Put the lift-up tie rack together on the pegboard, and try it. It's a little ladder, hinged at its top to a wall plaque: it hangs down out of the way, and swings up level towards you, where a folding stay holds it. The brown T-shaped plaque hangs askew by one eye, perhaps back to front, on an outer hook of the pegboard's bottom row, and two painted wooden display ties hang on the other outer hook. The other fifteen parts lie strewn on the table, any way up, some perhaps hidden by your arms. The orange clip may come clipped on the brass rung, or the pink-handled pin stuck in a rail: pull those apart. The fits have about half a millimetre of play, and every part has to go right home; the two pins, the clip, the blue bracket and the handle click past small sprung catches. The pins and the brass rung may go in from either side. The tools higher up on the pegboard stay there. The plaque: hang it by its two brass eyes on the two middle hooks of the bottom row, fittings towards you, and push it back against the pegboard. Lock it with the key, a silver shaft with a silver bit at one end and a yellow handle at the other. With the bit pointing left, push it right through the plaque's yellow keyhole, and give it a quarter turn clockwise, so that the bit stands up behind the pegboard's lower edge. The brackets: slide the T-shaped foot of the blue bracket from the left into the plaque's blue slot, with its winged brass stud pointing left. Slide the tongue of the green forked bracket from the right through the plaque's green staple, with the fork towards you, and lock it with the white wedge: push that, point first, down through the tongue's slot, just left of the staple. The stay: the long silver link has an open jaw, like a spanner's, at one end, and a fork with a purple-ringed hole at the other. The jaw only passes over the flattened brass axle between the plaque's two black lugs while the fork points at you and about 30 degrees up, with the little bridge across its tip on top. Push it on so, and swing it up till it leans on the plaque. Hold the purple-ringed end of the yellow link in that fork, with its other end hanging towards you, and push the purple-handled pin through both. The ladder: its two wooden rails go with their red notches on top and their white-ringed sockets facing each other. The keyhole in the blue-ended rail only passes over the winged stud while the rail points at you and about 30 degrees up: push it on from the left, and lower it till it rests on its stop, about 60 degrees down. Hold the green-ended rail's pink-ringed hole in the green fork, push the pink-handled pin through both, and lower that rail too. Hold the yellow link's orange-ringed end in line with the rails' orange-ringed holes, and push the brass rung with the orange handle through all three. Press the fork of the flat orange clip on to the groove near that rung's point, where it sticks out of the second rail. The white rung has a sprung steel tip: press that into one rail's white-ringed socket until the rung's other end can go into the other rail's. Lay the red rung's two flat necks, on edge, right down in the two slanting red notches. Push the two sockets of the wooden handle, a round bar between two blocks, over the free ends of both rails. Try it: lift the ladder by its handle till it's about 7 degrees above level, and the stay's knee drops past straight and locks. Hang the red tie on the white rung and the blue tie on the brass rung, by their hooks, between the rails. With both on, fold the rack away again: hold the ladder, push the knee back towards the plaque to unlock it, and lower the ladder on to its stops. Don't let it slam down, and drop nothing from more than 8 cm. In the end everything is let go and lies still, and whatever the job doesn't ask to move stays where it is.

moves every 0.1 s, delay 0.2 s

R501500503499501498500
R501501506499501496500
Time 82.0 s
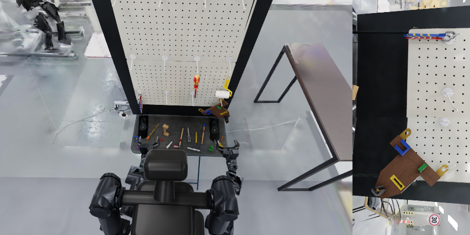C556 R584788401493498600600495507107e551769272 L456785406504505600600498496107e433769268

R502500513499502492489e521499502
R504502518497503488489e529498504
R501503521495502484482
R502503524496503484488
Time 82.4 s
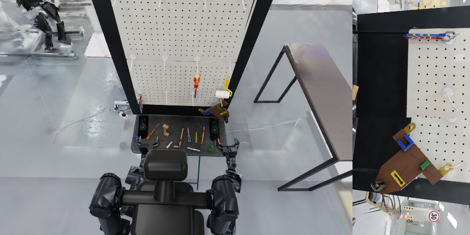C556 R585788405497502600599484503099e555769273 L456785406504505600600498496107e433769268

R503501527497504484482e525497516
R505502527496504484488e530495516
R503502526495502482482
R503502526496504483488
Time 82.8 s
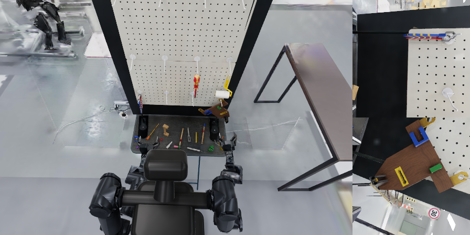C556 R588790415505508599592461498078e563768279 L456785406504505600600498496107e433769268

R503501525496504485482
R502500521497503488488e516495519
R503499517498502490492e518494516
R501501514497501490490
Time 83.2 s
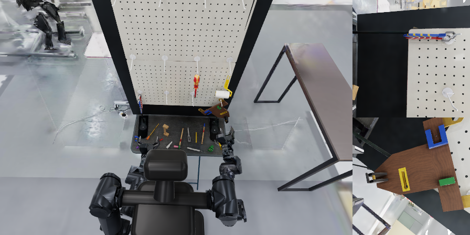C556 R589791424514512598581442496058e568767286 L456785406504505600600498496107e433769268

R501501512498502493491
R501500510499501495494
R501500508499501495500
R502500507499501495500
